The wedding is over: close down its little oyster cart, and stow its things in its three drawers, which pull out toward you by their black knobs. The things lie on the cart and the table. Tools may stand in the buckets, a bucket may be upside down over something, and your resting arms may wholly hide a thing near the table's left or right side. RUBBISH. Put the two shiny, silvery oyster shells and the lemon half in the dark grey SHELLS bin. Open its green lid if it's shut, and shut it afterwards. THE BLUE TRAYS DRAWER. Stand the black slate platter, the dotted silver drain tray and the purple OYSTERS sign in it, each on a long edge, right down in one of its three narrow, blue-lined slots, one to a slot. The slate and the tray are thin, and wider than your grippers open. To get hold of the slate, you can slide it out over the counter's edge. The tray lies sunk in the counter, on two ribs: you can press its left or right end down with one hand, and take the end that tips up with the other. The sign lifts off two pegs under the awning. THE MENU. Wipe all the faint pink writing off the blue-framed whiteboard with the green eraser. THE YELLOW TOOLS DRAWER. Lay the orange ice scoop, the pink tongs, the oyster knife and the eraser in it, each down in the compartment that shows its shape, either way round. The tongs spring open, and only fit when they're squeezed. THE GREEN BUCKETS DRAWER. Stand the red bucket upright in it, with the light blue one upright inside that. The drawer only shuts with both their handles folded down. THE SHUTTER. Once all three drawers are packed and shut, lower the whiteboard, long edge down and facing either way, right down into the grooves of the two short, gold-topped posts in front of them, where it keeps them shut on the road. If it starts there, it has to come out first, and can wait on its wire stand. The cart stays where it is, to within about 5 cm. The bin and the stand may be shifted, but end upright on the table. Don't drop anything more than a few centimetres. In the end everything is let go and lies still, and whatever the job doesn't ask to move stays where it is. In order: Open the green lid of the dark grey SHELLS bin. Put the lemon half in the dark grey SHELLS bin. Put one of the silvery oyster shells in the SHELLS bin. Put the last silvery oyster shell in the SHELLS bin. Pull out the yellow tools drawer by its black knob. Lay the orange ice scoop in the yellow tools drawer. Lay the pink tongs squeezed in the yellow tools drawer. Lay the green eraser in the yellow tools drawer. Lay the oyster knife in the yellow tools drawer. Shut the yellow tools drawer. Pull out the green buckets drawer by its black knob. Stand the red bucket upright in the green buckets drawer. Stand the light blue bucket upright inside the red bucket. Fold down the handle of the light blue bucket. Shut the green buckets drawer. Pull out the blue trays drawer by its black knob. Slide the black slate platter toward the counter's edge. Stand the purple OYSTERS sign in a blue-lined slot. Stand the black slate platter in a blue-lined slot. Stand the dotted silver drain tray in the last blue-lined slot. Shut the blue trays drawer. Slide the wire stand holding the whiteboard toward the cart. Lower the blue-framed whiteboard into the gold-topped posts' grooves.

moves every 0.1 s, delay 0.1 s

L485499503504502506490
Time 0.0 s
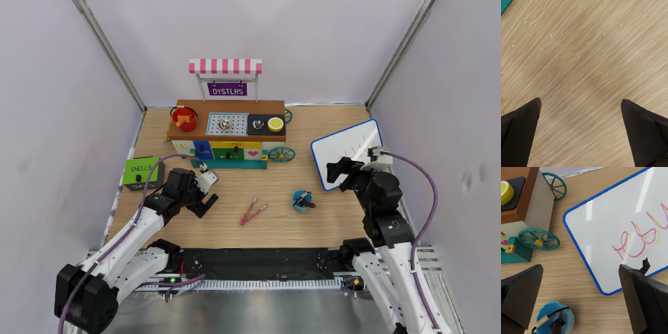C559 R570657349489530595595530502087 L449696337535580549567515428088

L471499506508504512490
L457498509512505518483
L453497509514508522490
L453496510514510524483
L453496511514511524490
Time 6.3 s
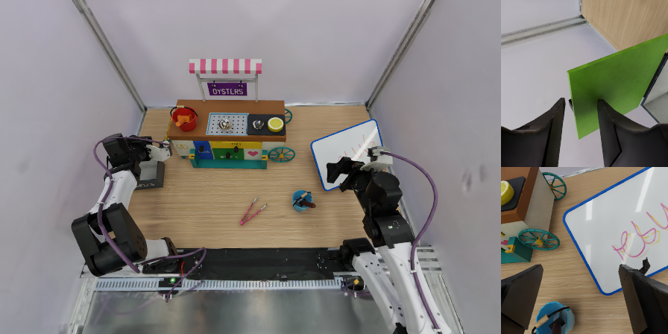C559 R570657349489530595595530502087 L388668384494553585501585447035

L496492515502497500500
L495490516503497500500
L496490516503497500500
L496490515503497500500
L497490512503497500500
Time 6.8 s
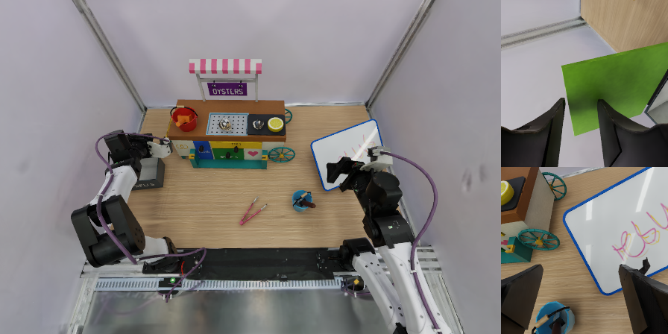C559 R570657349489530595595530502087 L387669388494554584502584446035

L497489509503497500500
L497489508502497500500
L497490508502497500500
L497490508502497500500
L498494505501497500500
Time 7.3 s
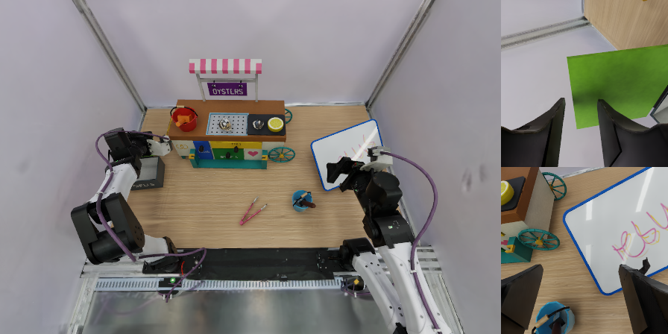C559 R570657349489530595595530502087 L387667389493552585502585448035

L499498502
hold
hold
hold
hold
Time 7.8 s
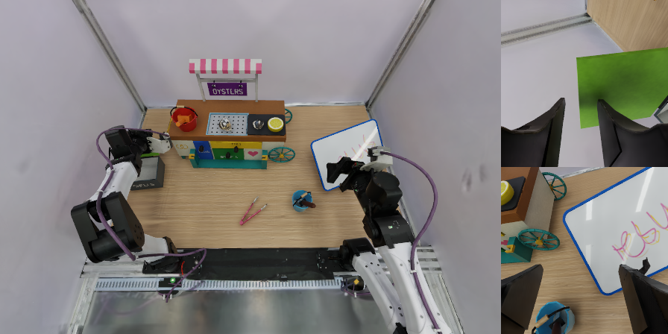C559 R570657349489530595595530502087 L386667390491552585503585448035

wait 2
L509490488500501498500
L518481475499502496500
L532478477497502492508
L543478483496503489508
L550487492493504486507
L534501494492501488500
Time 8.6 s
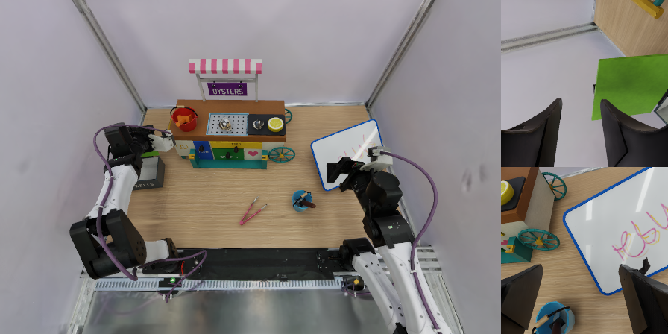C559 R570657349489530595595530502087 L396657387496551586506586449042

L531505492491500488507
L531504492490499488507
L540497494491501487505
L531496495493500490500
L530501494492500489507
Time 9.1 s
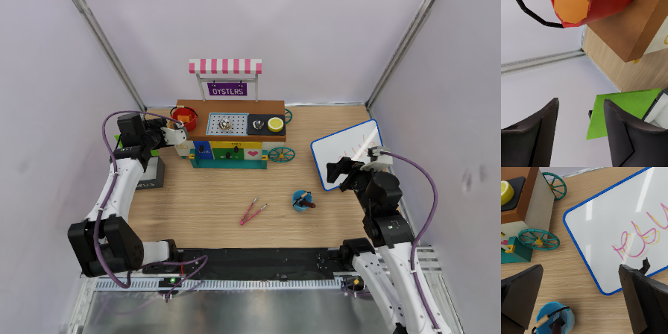C559 R570657349489530595595530502087 L413653389509555583515581444049

L531507494490500488507
L540505496489501487506
L531505496491501490500
L531505496490501490508
L531507495489500489507
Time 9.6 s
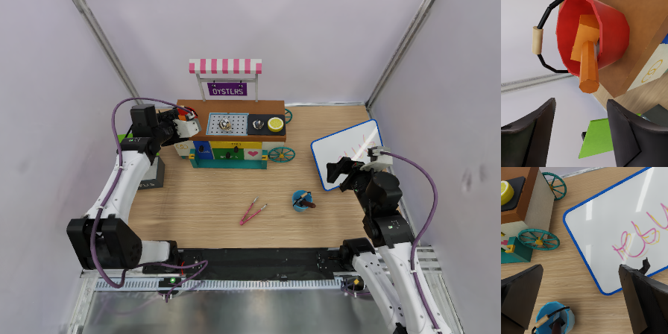C559 R570657349489530595595530502087 L425652389518559579522576439057

L540505497489501488506
L531506496491501490500
L531507495490501490507
L531507495490501489507
L541504497489502488505
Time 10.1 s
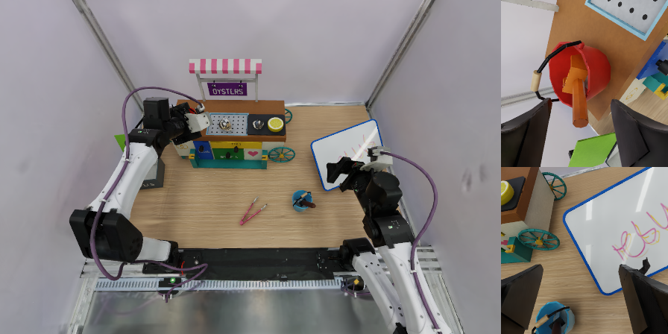C559 R570657349489530595595530502087 L438651391527562574529568433067

L533505496491502490500
L534506496490503490508
L535507496490503489508
L544506497489504487506
L536507495491504490500
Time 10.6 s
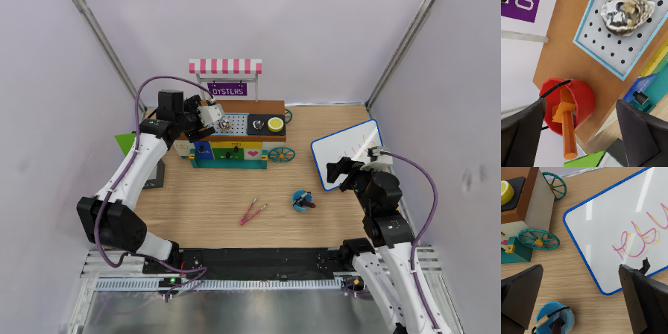C559 R570657349489530595595530502087 L454650393537563568535558427077

L536507495490504489507
L537507495489504488507
L545505498489504487505
L536506496490504489500
L536507494490504489500
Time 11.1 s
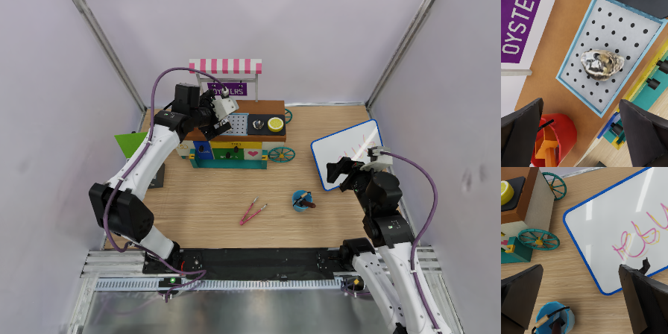C559 R570657349489530595595530502087 L467650394547563562539549422083

L537507495489504488500
L545505497489505487500
L537506496490505490500
L537508495489504489500
L537507495489504489500
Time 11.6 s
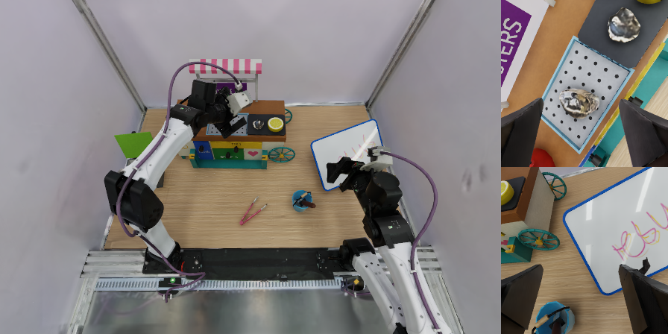C559 R570657349489530595595530502087 L481651395556561555541537417083

L544505497488504487500
L535506495490504489500
L536507495489505489500
L537506496489504488500
L543503500490504487500
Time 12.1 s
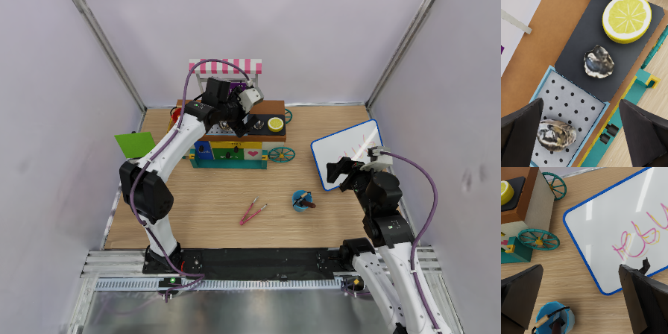C559 R570657349489530595595530502087 L494653396565559548543524413083

L537505497491504489500
L533505496492504490500
L526501498493504490500
L524497500495503490500
L523497499495503491500
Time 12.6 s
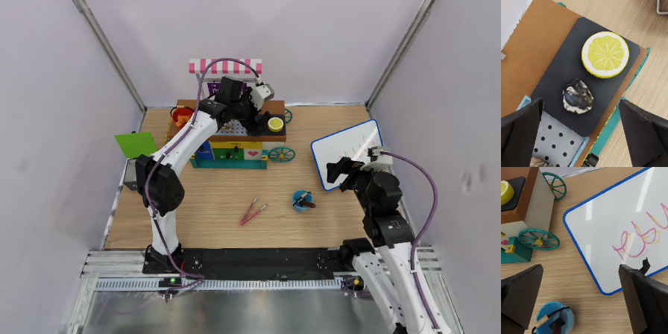C559 R570657349489530595595530502087 L507655398572555541544510411083

L521499497496504493500
L518499497496504494500
L516499498497504494500
L513500498497503495500
L513500498497503495500
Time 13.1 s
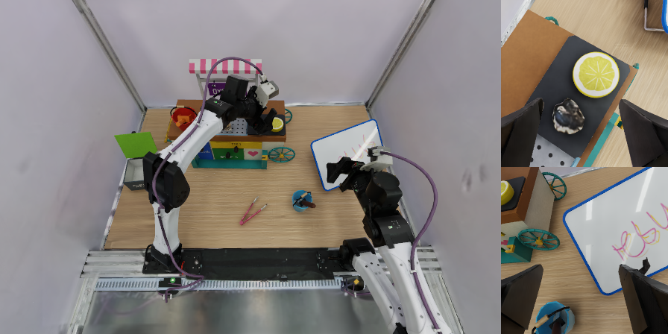C559 R570657349489530595595530502087 L513656398576552539543504410083

L514499498497503495500
L511499497498503496500
L508499497499503497500
L505499496499503498500
L504499497500503498500
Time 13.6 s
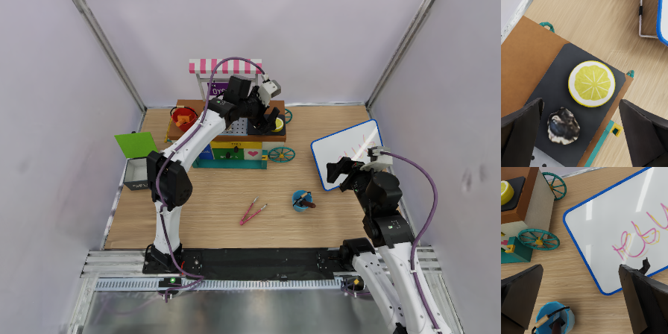C559 R570657349489530595595530502087 L515656398577551538543501410083

L504499496500503498500
L504499497500503498500
L503500497499503499500
L502502497
L501502498
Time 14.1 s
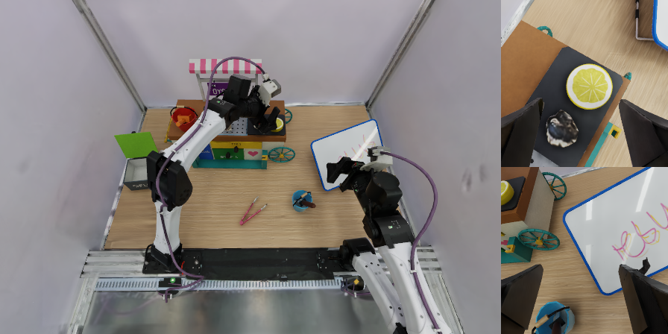C559 R570657349489530595595530502087 L516655398579550536541500409083

L500502499
L499502499
hold
hold
hold
L506510500500499500500
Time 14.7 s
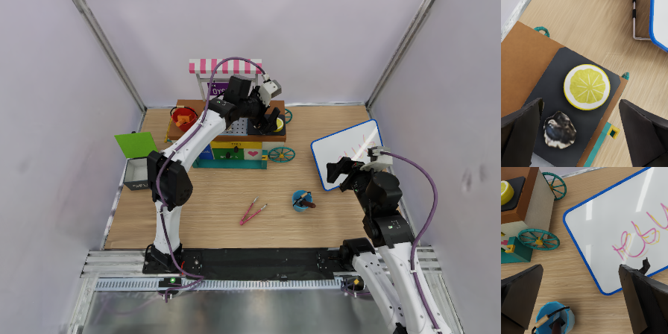C559 R570657349489530595595530502087 L517656397579550535541500409083

L513519501
L515524502
L514529505
L510530508500497501500
L506526511501496501500
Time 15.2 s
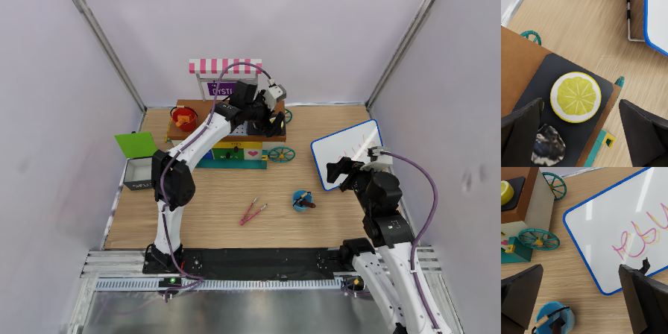C559 R570657349489530595595530502087 L521660396581549533538499408083

L502518509501496500500
L501512507501496500500
L499508505501496500500
L498507505501497501500
L498508504500497501491
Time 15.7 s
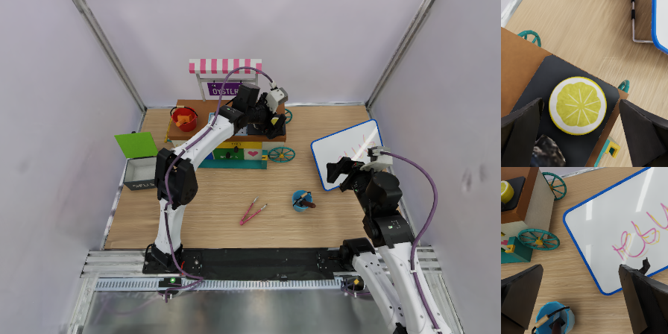C559 R570657349489530595595530502087 L523663398580549534539500408083

L498509503500497501491
L498508502500497501482
L498507501500498501482
L499500501500499500482
L498501500500500501482
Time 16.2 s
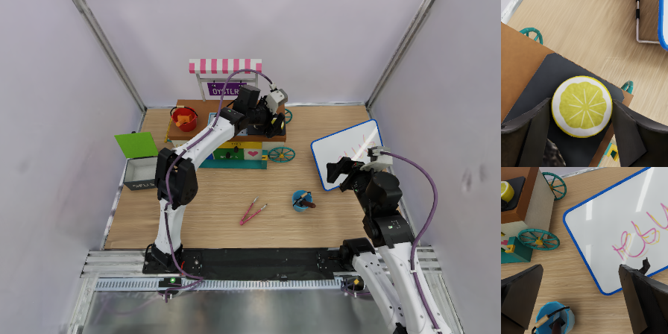C559 R570657349489530595595530502087 L523665399580549536541500409061

L498501500500500501482
L498501499500500501482
L498501499499500501491
L498501499499500501491
L498489499500500501491
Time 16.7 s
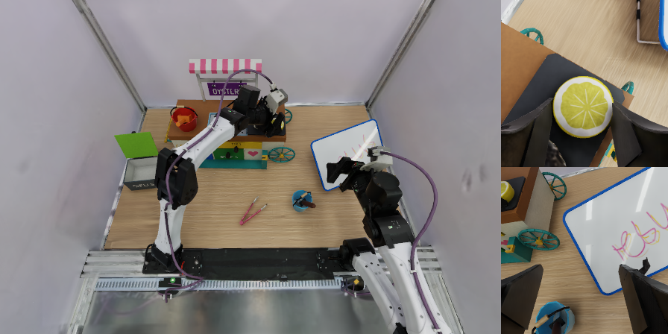C559 R570657349489530595595530502087 L523665399579549536542500409058

L498478499
L498467499
L500457500
L501467500
L500482498
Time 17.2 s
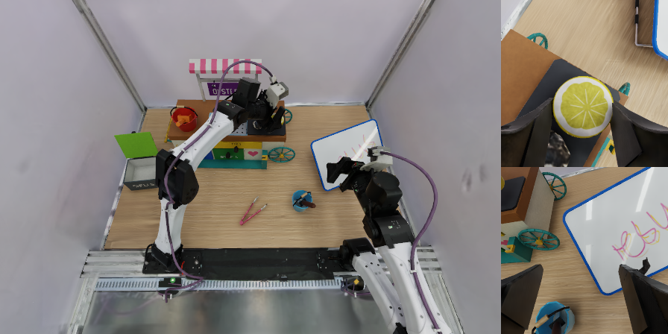C559 R570657349489530595595530502087 L522657399579549538543501410058

L500498497
hold
L502496500
L503495501
L503494501
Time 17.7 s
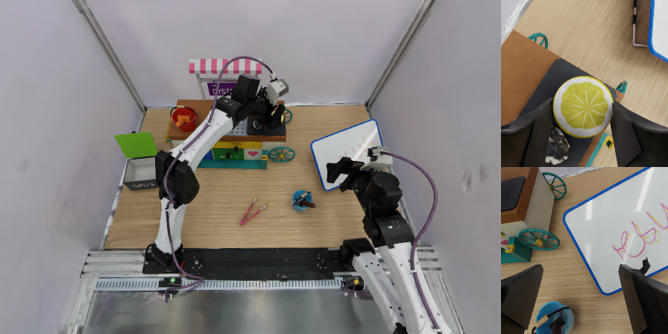C559 R570657349489530595595530502087 L522656398578551537543499410058

L503493501
L502493501
L502494500
L502496500
L501498499
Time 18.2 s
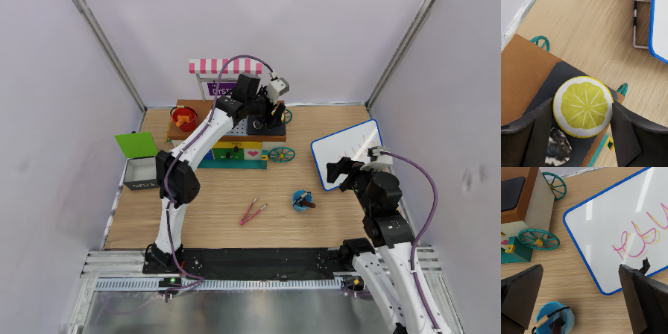C559 R570657349489530595595530502087 L522655399578550537543500410058

hold
hold
hold
hold
L486501495499497500490
L472501490499493500490
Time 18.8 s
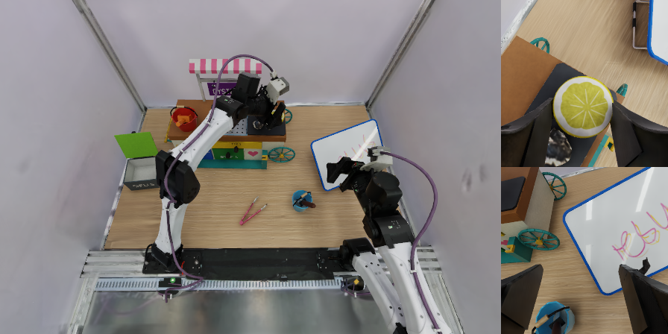C559 R570657349489530595595530502087 L522654399579549537542501409058

L458501486500490500490
L462485492503490499490
L460470498508488496490
L455469502509485496490
L446483496506484498490
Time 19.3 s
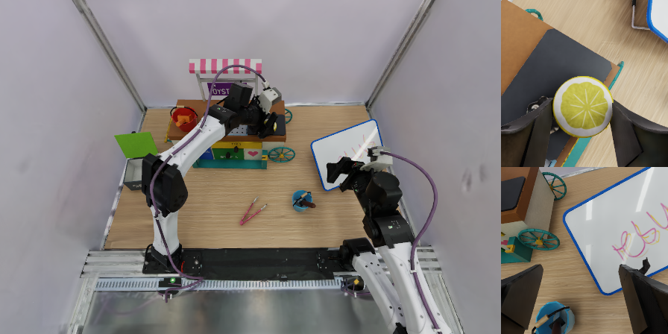C559 R570657349489530595595530502087 L514659392576553538545499411058

L456487499504486499490
L457488500505486499490
L456490499505485499490
L448497493504484499490
L456493497504486499490
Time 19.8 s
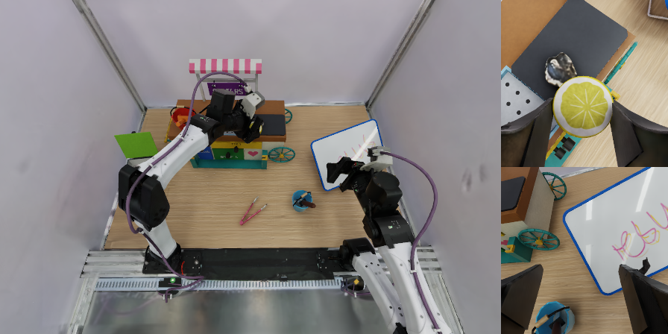C559 R570657349489530595595530502087 L500659387571553547554502416058

L455490498505486499490
L456492498506486499490
L448500493504484500490
L456499496503486500490
L456497497505486500490
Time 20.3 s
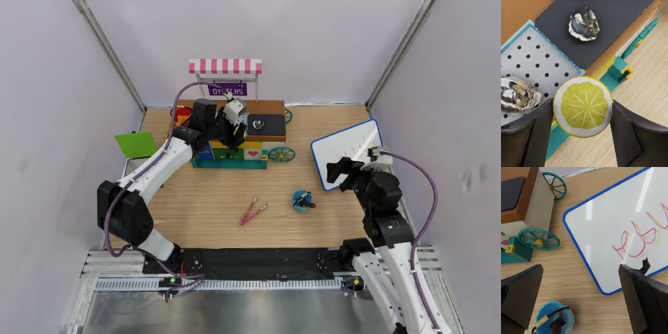C559 R570657349489530595595530502087 L485660383564553556563504423058

L456498497505487500490
L449506492504486500490
L456502496503487500490
L456501496504487500490
L457502496505488501490
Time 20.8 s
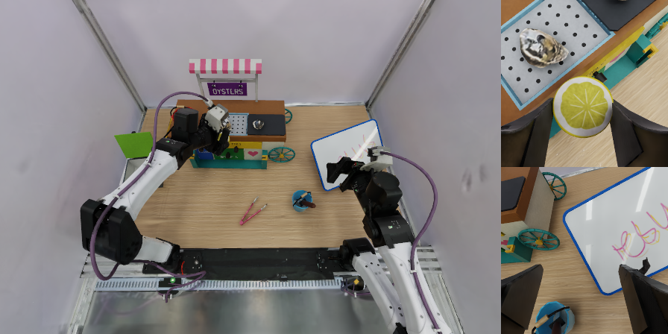C559 R570657349489530595595530502087 L470661380557551564572506431058

L449509493504487502490
L457506495503489502490
L457505497503489502490
L458506496503490502490
L451512492502489502490
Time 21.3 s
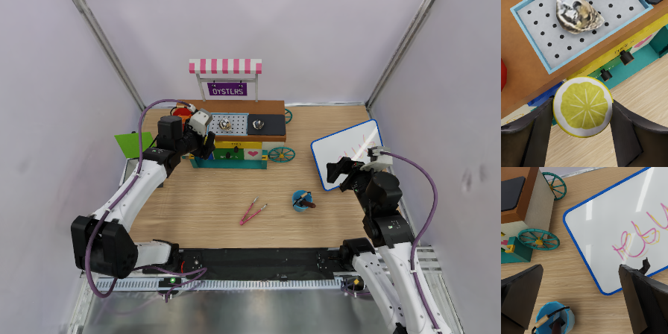C559 R570657349489530595595530502087 L457664378549551570579508439058

L459509493502491502490
L461507494502492502490
L462508495502493502490
L455513492501492501490
L462511493501493501490
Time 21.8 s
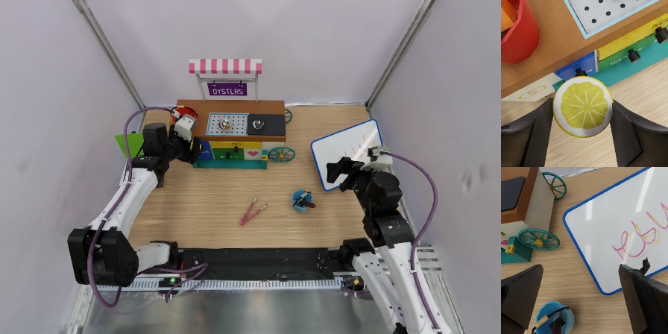C559 R570657349489530595595530502087 L442668375540553575585509448058

L463511494500493501490
L464510495500494501490
L457513494499493501490
L463513494498493501490
L464516494497494500490
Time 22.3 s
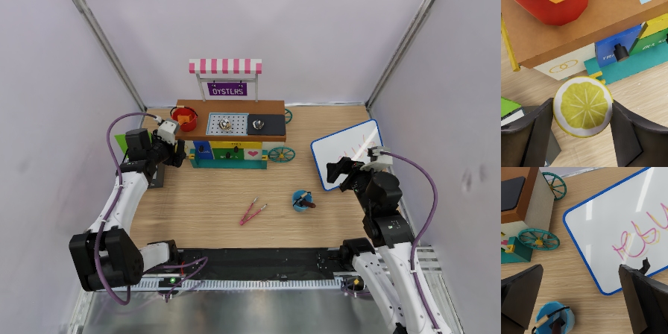C559 R570657349489530595595530502087 L425671374530554579590510458058

L465520494495495500490
L458524494493493499490
L464521494493493499490
L465519495493494499490
L465515497493494499490
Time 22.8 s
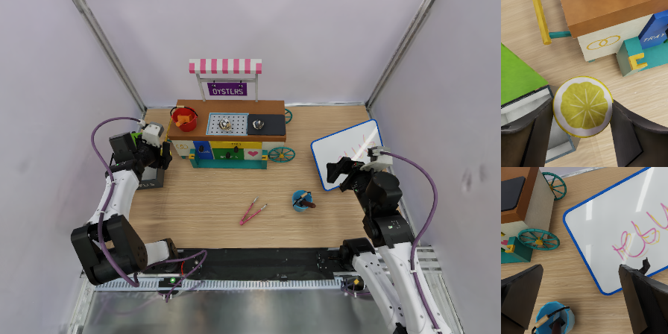C559 R570657349489530595595530502087 L413677373525558578593508465058

L457514499493493499490
L463509499494494499490
L464510499493494498490
L465511499492494498490
L459514500491493497490
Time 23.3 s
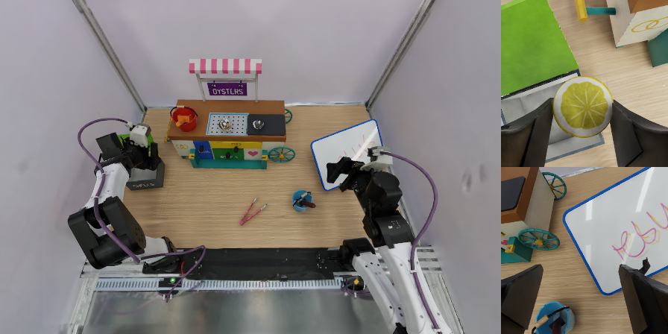C559 R570657349489530595595530502087 L400681374520564575596504471058

L462523498491493497490
L468530496492494497490
L483536495495496498490
L490538497497498499490
L494535498
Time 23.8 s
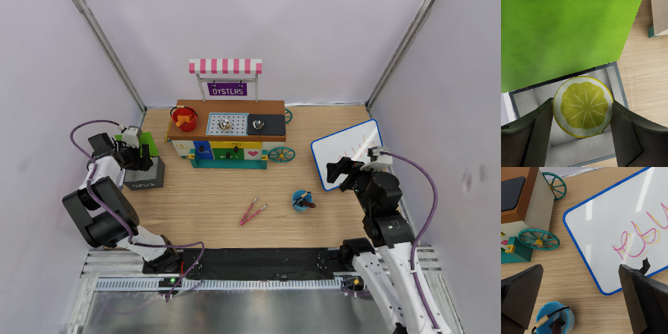C559 R570657349489530595595530502087 L389692375517570570597499477058

L495536496
L495530496
L495525497
L495514497
L495508496
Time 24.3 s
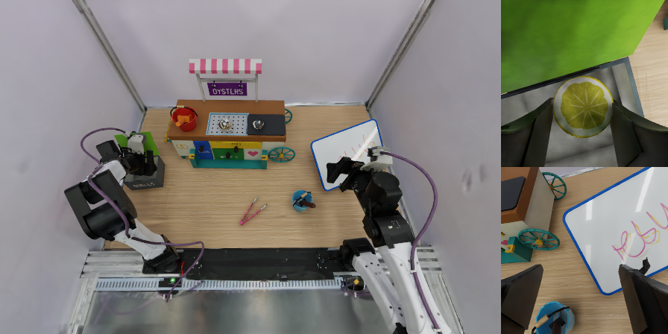C559 R570657349489530595595530502087 L389701375517570569597498477058

L495506496
L495506496
L495506496501498500514
L495506496501498500514
L496506496500498500512
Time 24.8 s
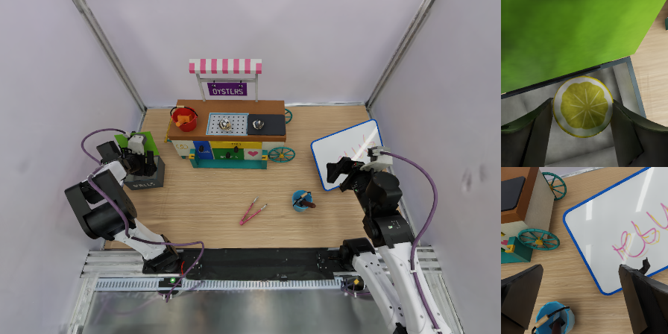C559 R570657349489530595595530502087 L388701375517570570597499477064

L498504496
L501504496
L502504496
L502504496
L501488497
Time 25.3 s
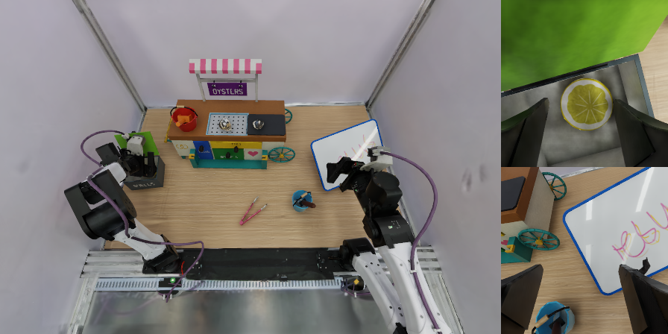C559 R570657349489530595595530502087 L387702375516569570598500478071

L501473498
L501458498
L499442501
L498448503503500502500
L500463500
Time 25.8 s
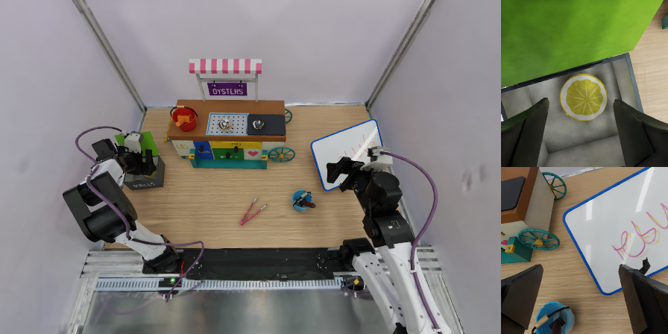C559 R570657349489530595595530502087 L387695374517571569598498478071

L502482498
L502489497
L501488500
L500487501
L499486502
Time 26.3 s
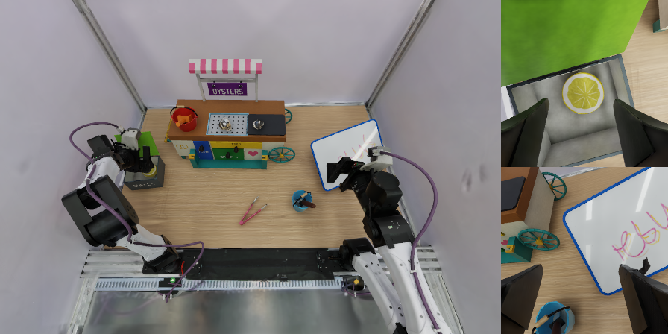C559 R570657349489530595595530502087 L388692373517571568598497478071

L498486503503500502500
L498489503
L499494502
hold
hold
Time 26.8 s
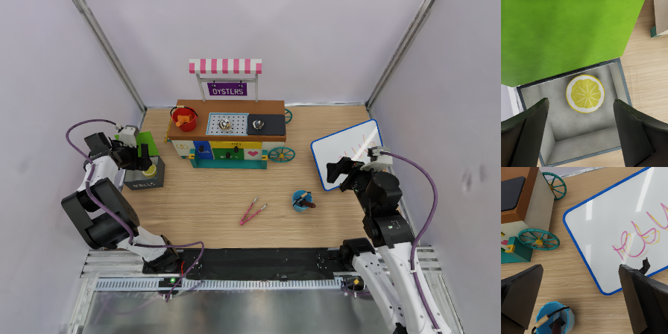C559 R570657349489530595595530502087 L387688374516570570598499478071

L500502500
L500502500
hold
hold
L500502500
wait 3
L514497499501500500500
L529492497502501501500
L540487495503500501500
L535489496
L533489497503499501500
L531493497502498501500
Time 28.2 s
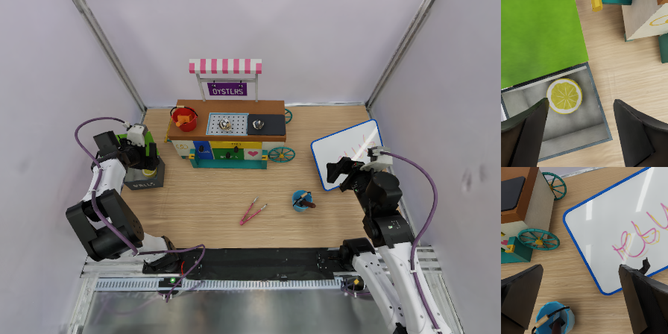C559 R570657349489530595595530502087 L397683374518567572597502475071

L540495495501498500500
L531495496
L530493497502498501500
L529494497502498501500
L539494497502499501500
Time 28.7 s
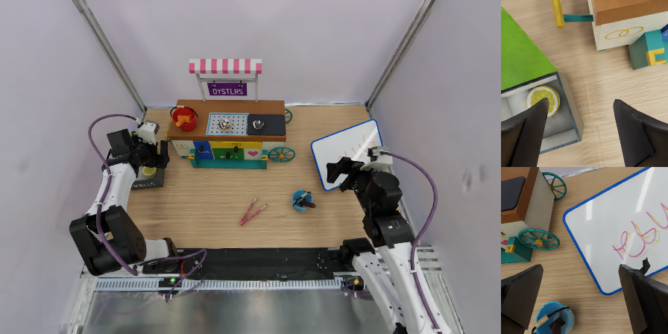C559 R570657349489530595595530502087 L410678373519565574596504472071

L530495498
L528494499502498501500
L528495500502498501500
L538493500502500501500
L529495500
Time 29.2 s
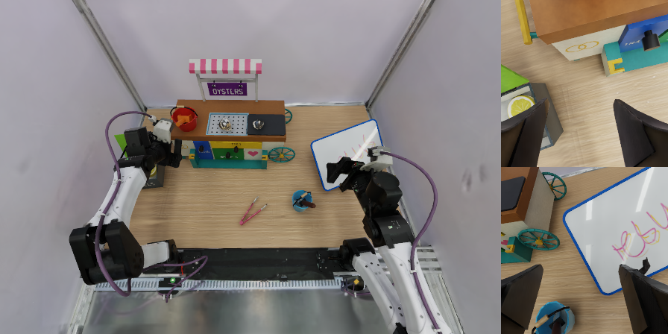C559 R570657349489530595595530502087 L426674373522563574594507466071

L527493501502499501500
L527491503502499501500
L536487505503501502500
L528487506503501501500
L526484509504501501500
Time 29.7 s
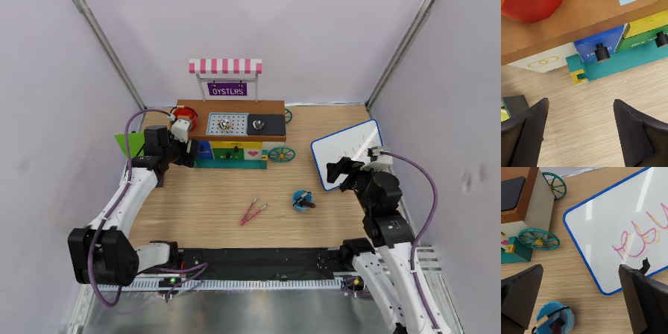C559 R570657349489530595595530502087 L439672373526562574591508460071

L527486510502501501500
L538486511502503501500
L530491508
L528493508500502500500
L528493510499502501500
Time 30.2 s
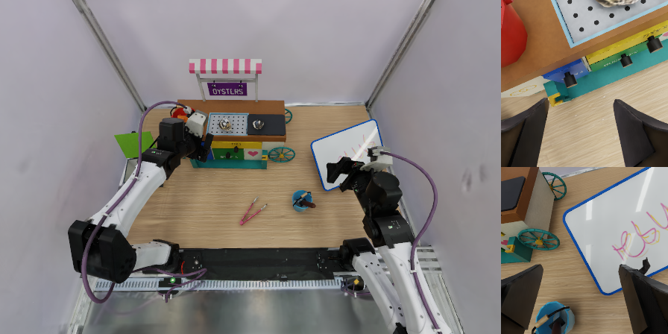C559 R570657349489530595595530502087 L452665376532559574588511453071

L537490513500504501500
L544489515499506500505
L543491514499506500505
L542491515498506500500
L542492516498507500500
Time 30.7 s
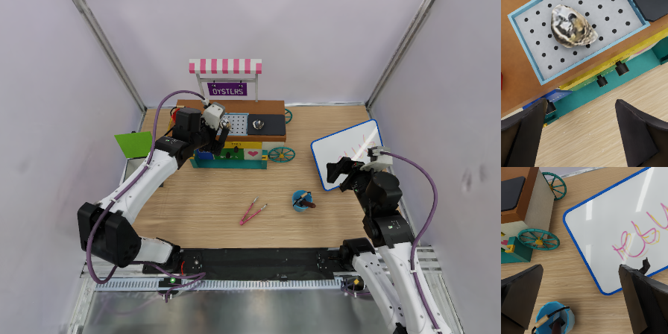C559 R570657349489530595595530502087 L468660381540559570582511443075

L543493516497508500500
L543494516496508500500
L544496516495509499500
L545497515494511498500
L543499513493511498500
